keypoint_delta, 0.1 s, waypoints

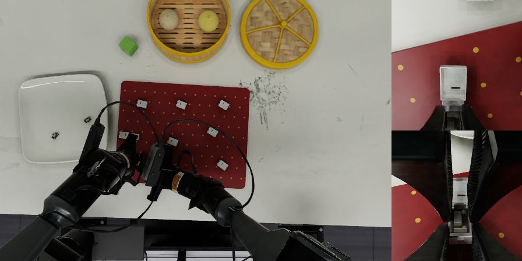R -144 680 -57, -82 51 26, 30 0 95, 15. L -167 663 -49, -2 100 -2, 30 2 95, 10. Camera 696, 1 100 5, 100 -1 0

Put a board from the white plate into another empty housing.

R499499500503500508499501493 L501504501495500489501500507
